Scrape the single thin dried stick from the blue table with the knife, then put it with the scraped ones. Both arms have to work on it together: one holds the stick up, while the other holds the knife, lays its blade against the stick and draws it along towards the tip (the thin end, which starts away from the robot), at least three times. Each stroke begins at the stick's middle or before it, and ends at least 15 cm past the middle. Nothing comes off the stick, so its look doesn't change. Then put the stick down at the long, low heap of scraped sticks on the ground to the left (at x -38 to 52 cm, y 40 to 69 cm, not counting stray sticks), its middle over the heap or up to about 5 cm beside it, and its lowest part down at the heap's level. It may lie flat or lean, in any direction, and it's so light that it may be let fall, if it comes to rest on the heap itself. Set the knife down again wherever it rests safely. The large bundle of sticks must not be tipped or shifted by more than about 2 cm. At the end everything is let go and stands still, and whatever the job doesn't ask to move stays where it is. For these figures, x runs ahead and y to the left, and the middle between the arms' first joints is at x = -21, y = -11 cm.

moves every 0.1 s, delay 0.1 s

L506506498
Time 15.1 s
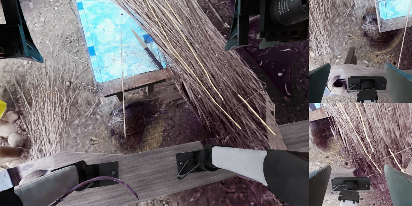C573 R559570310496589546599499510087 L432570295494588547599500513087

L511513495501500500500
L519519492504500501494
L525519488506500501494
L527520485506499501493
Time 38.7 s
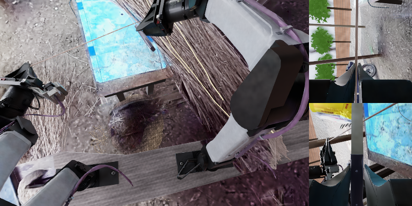C573 R489593338417551523553584506021 L410603312514515598512598483003

R468489485502504500490
R467490485502504500490
R467490486503504500490
R467489487503505500490
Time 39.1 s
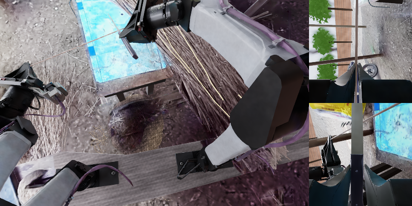C573 R478594331417551522554584506021 L410602312514515598511598484003

R467488487503505500490
R468488488503505501490
R468490488503505501490
R467493488503505501490
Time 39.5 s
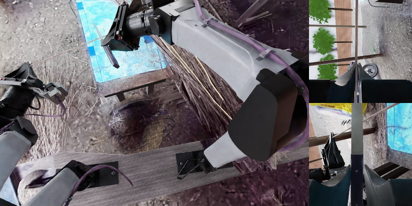C573 R464594323418552522555584506021 L410602312514515598511598484003

R467494488504505501490
R474498492504505501490
R481503495503506501490
R494506503503506501490
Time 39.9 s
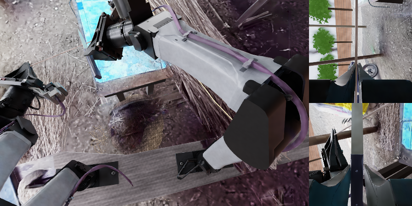C573 R455597317418552522555584506021 L410602312514515598511598484003

R503507508503505501490
R518505516503504500490
R530503523502504499490 L501498500
R540503529502503499490 L501498500
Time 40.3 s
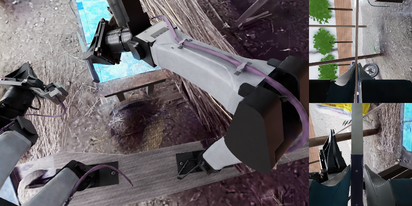C573 R459598319417551525553584505021 L410603312514515598510598483003

R544503531503502499490 L501498500
R543502528503501499490 L500498500
R541502525503500499490 L500497500
R541502526504499499490 L500497500
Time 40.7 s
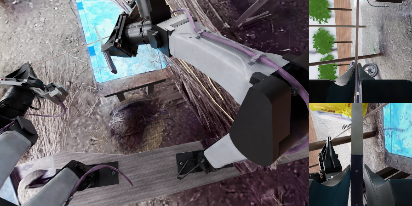C573 R470599326418551526553585503021 L410603312514515598510598483003

R541502527504500499490 L500497500
R542501530504500499490 L500497500
R541501532505500499490 L500497500
R540503534505500499490 L500497500
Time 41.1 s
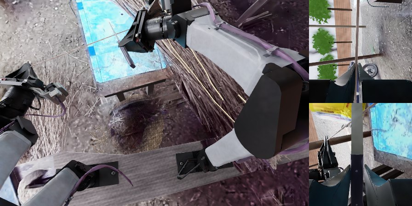C573 R483599332418551526553585502021 L410603312514515598511598483003

R539505534505499499490 L500497500
R539505534505499499490 L500498500
R540505534505499499490
R539506534505499499490
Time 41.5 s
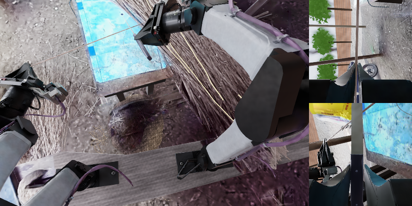C573 R495599339417550525552585502021 L410603312514515598511598483003

R539506533506499498490
R531502530506500498490
R524498526506500498490
R509484520505500498490
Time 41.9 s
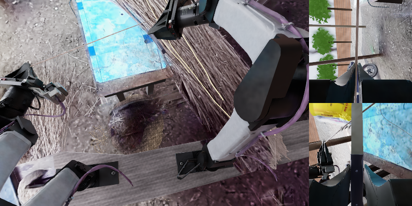C573 R504599345417550525552585502021 L410603312514515598511598483003

R498472515505500499490
R496473514507500499490
R485480506506500499490
R473487496504500499490
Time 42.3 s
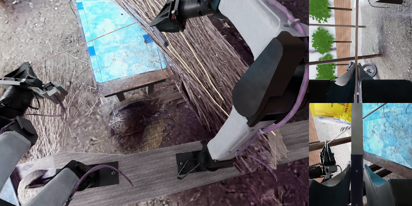C573 R504594346418551525553585503021 L410602312514515598512598484003

R466488490504501500490
R465487484503502500490
R467486483503503500490
R468486484503504500490
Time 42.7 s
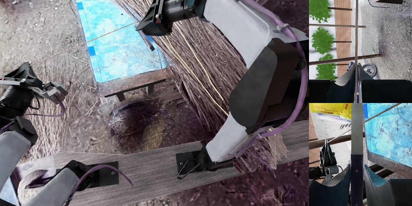C573 R490594340417551523553584505021 L410602312514515598512598484003

R468488484503504500490
R468489484502504500490
R468489486502504500490
R467489486503505500490
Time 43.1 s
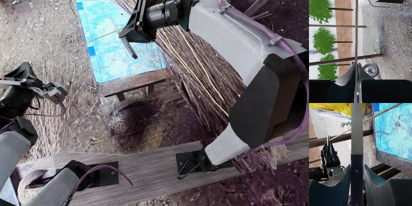C573 R478594332417552522554584505021 L410602312514514598510598484003

R467489487503505501490
R468488487503505501490
R468490487503505501490
R468492487504505501490
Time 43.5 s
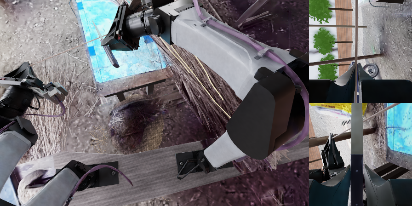C573 R465594324418552522554584505021 L410602312514514598510598484003

R468493487504505501490
R475497490504505501490
R481500495504506501490
R494505502503506501490
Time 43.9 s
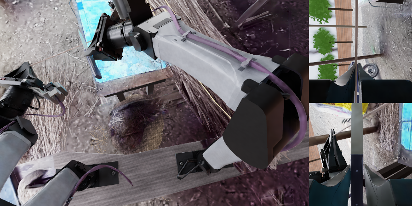C573 R455597317418552523555584506021 L410602312514515598510598484003

R504508506503505501490
R519506515502504500490
R531505522501503499490
R540505528501503499490
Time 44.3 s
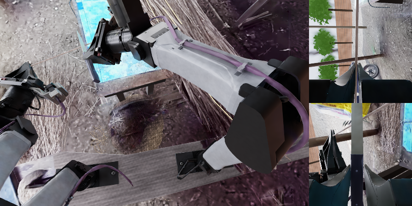C573 R457598318417550525553585506021 L410603312515515598510598483003

R544505531502502499490
R543504528503501499490
R542504526503500498490
R542505526503500498490
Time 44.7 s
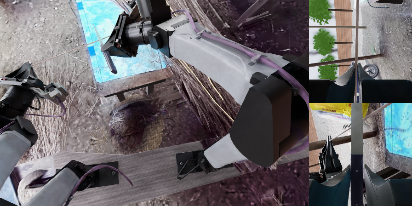C573 R470599326417550526553585504021 L410603312515515598510598483003

R541504527504500499490
R541503530505500499490
R542503532504500498490
R540504534504500498490
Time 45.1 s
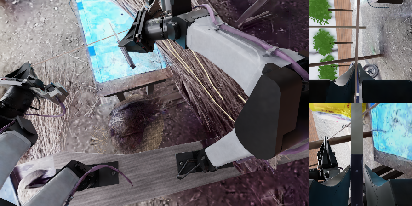C573 R483599331417550525552585503021 L410603312515515598510598483003

R539506535505500499490
R540507534505500499490
R541508534504500498490
R540508534505500498490
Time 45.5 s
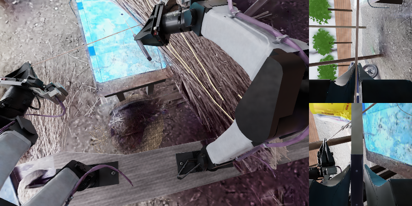C573 R495600339417550525552585502021 L410603312515515598511598483003

R539508534505499498490
R528507526505499498490
R521502523506500498490
R517498520505500498490
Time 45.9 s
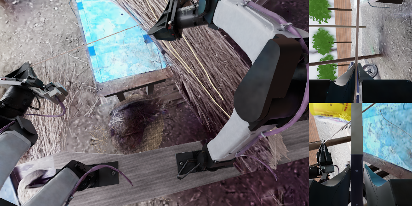C573 R504600344417550525552585503021 L410603312514515598511598483003

R514490521504501498490
R511486521505501498490
R508484519505501499490
R507485518506501499490
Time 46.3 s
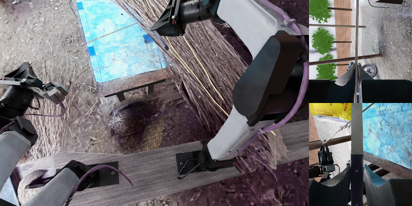C573 R505596346417550524552585502021 L410602312514515598513598484003

R507486518506501499490
R507488517505501499490
R507489517505501499490
R507490516505501499490
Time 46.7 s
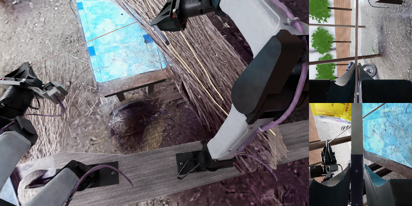C573 R505592347417550524552585502021 L410602312514515598512598484003

R507490516506501499490
R507491516506501499490
R507493515505501499490
R507496514505501499490
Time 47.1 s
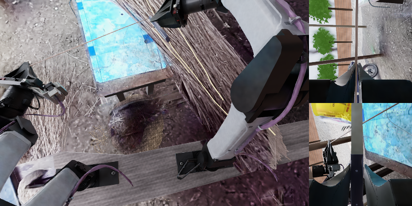C573 R505590347417550525552585503021 L410602312514515598511598484003

R507498514505501499490
R507498514505501499490
R507498514505501499490
R507498514505501499490
R507499511504500499490
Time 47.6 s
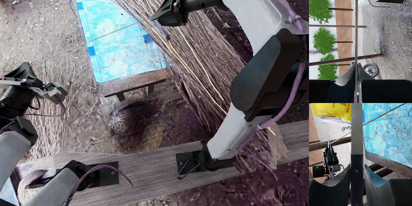C573 R506590349417550526553585504021 L410602312514515598510598484002

R504499507503500499490
R502499503
R500500500
hold
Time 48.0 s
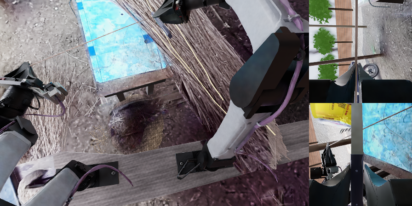C573 R507590351418550527553584506021 L410602312514515598510598484002

hold
L494503499497498498498
L487504497495496495498
L474502494493491493498
L464497494492487493498
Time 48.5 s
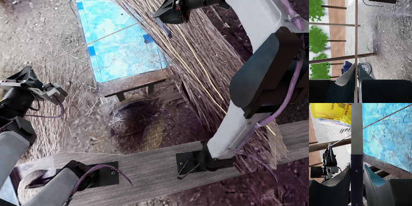C573 R507590351418550527553584506021 L407606311512521597518596477002

L459497493490485492498
L457497492489484491498
L456499492489484490498
L455500492489483489498
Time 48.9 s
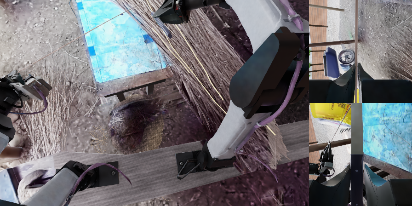C573 R507590351418550527553584506021 L395608308500535594534588467002

R492498495 L455501491490483488498
R485496490 L456501491490483488498
R479497485501500498490 L456502490490483487498
R473498477502499495490 L457502491491483486498
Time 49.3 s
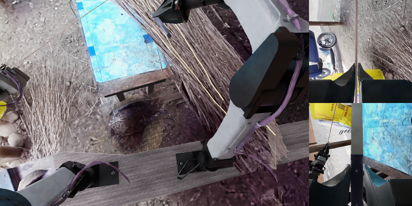C573 R505592351418551528554584507021 L382611304492549587552576462002

R478500480508497491490 L456502490492482485498
R487503486513497487490 L457503490492482485498
R496511493516497484490 L458505490493482484498
R501518497517496482490 L459507490493482484498
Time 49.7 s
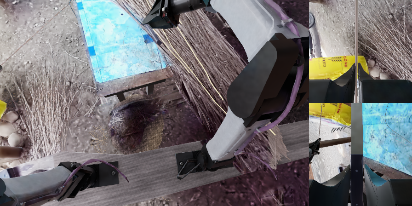C573 R499595347424558530564575517021 L367614301486562577573559465002

R503520498518495480490 L461513489494482484498
R504519499519494480490 L463519489494483485498
R504518499520494480490 L469526488494484485498
R505516499520494480490 L473530488494485486498
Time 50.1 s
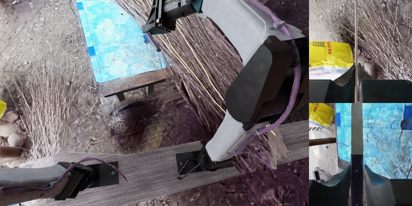C573 R499603348433566534574560530021 L357620298485570570585545473002

R505516499519494480490 L477532489495487488498
R506517499519494479490 L480534490495488490498
R506517500519494479490 L484536490496489491498
R507517499519494479490 L486537490496490491498
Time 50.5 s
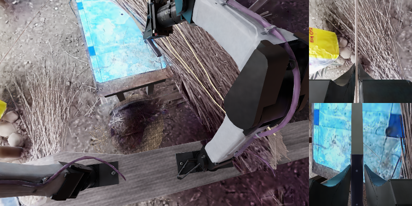C573 R499611349444571542581538544021 L352633294487577563593532480002

R507517499518495480490 L486537491497491493498
R507517499517495481490 L485536492497491494498
R506516499515496483490 L487536493497492494498
R505516498513497485490 L487537492497492494498
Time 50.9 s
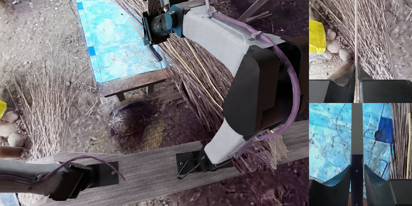C573 R500619350454573550583515554021 L349647290489581558596523486002

R504515496510498489490 L487538492497492495498
R503515496508499491490 L486538492497492495498
R501515495505499494490 L487539492497492494498
R499517494503499496490 L487539492497492494498
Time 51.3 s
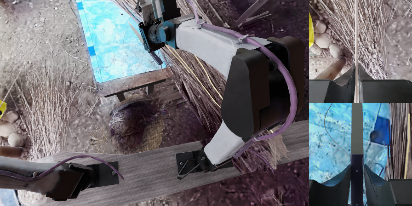C573 R500625351459572556582503557021 L347661287491584553598516492002

R498520494501500497490 L487538492497492495498
R498524492 L487539492497492495498
R499521492499500497490 L487539492497492495498
R500519492497500497490 L487540492497492494498
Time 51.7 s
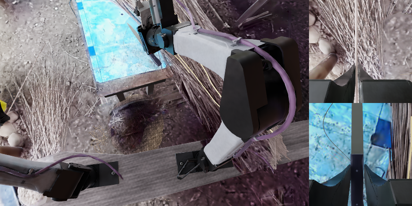C573 R499628351459571557582502557021 L344674285493587549600509498002

R501514493497500498490 L488540491497492494498
R500511494 L489540491497492494498
R500510494499500498535 L491541490496492493498
R500510494499500498535 L492542490496492493498
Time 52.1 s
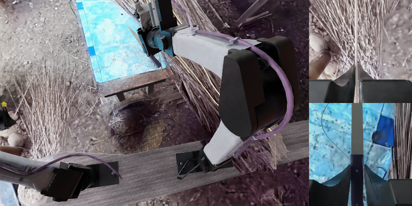C573 R499629350459571557582502557027 L341688282495589545600504504002

R500498494498500498527 L494535492497493494498
R500484495 L496528493497493495498
R503467495 L496516496498495497498
R502447499504500502500 L497507498499497498498
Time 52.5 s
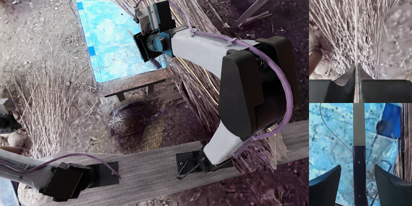C573 R500631346462577551582503557055 L339698280497591541600499509002

R503438499507500503500 L498503499
R504435499509500504500 L499503499
R506439498509500504500 L500504499
R505455499507501503500 L501504498500498499540
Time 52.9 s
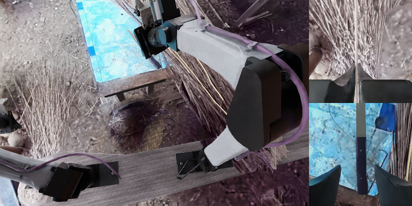C573 R502620343462576552582502557055 L339697280497591541600499510002

R502467503506501502500 L501504499500498499540
R501475505505500502500 L500502499500499499530
R502477505505501502500 L500502500500499500505
R501477505505500502500
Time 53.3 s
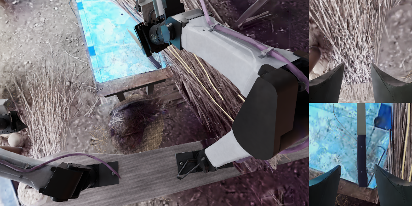C573 R502617342461576553582502558055 L339698279498591541599498511045

R501477505505500502500
R500478504505500502500
R501484503504500502500
R501492502 L501490500
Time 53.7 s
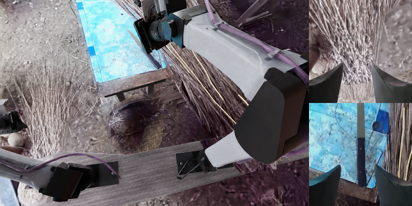C573 R502612343460573556582501558055 L339698279497591541599498512045

L503481500
R501502501 L505471500
R501502501 L501461502
R501502500 L495454505501501503500
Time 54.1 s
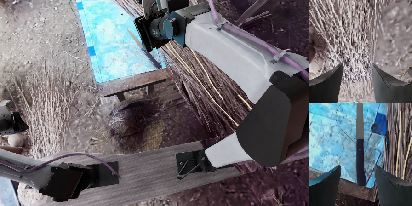C573 R502611344460572556582501558055 L342696278500592540599495512045

R500502500 L494456506502501504500
R500502500 L497464505501501503500
R499502500 L501474504
R499502500 L501477504
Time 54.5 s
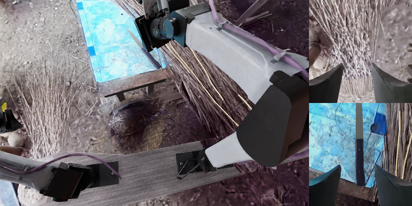C573 R502611344460572556582500557055 L340689279498591540599497512045

R499502500 L502476504
R499502500 L501474504
R499502500 L499471505
R499502500 L499471505
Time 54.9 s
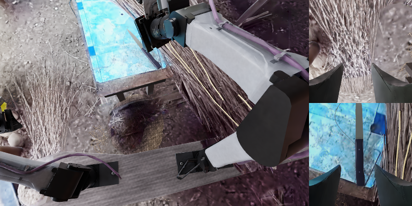C573 R502611344460572556582500557055 L341688278498592540599496512045

R499502500 L500474505
L500478505
L501481505
L501482504
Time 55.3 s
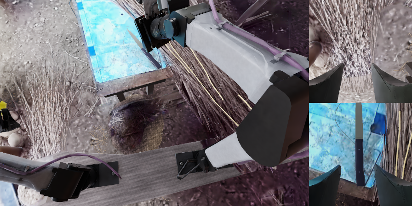C573 R502611344460572556582500557055 L341685278498592540599497512045

R500502500 L501482504
L500482505
L497484504
L498490503
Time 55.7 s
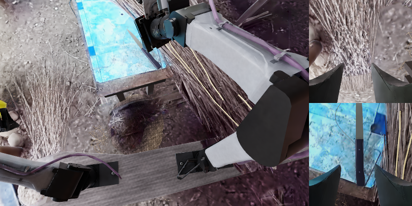C573 R502611344460572556582501558055 L340682279497591541599498512045

L501497501
L503502500
L503502501
L502502501
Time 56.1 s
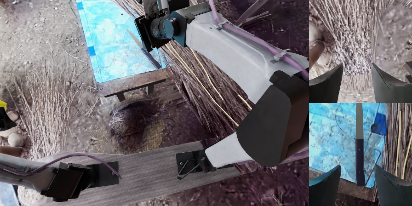C573 R502611344460572556582501558055 L340681279497591541599498512045

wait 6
R491504503498498498500
R482508507496496496500
R473513510493494494490
R466515510493492493490
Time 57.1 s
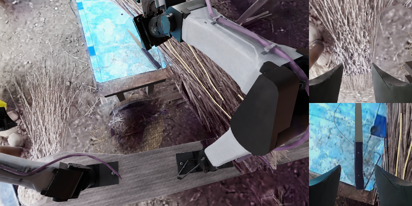C573 R500614347461576551581501559051 L341681279497591541599498512045

R462514511494491492487
R463513512494491492493
R464513513494491492489
R467512512495491493492
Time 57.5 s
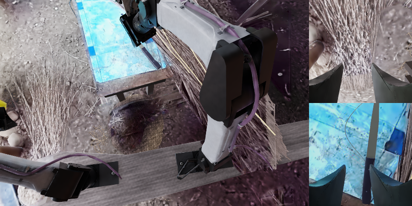C573 R488620351463584539574502567036 L341681279497591541599498512045

R476509508498493495495
R480509505499495496495
R483509502499496497495
R484510502499497497500
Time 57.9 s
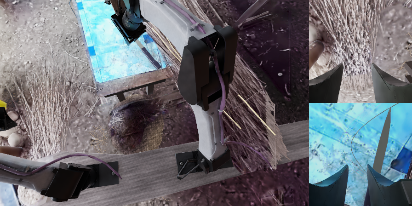C573 R481623355464587534571502571027 L341681279497591541599498512045

R487511499498497497500
R490510498499498497495
R491509498500499498495
R492508497
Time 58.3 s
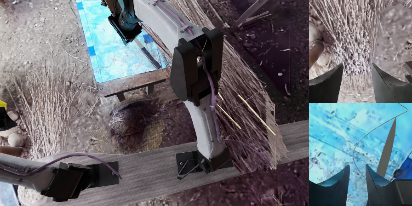C573 R479627356464588532570502572023 L341681279497591541599498512045

R492508498
R492509499
R492511499
R493509498
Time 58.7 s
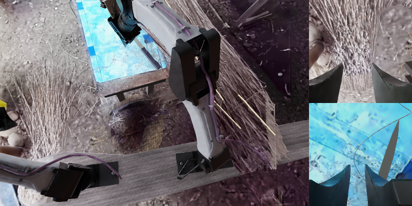C573 R478629357464588532569502572023 L341681279497591541599498512045

R494506497
R494503497
R495502497
R495501497
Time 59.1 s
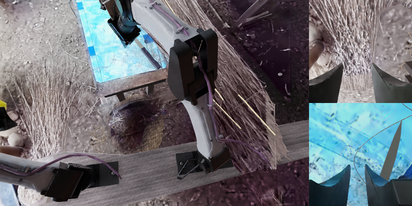C573 R478630357464588532569502572023 L341681279497591541599498512045

R495502497
R496502497
R497501498
hold
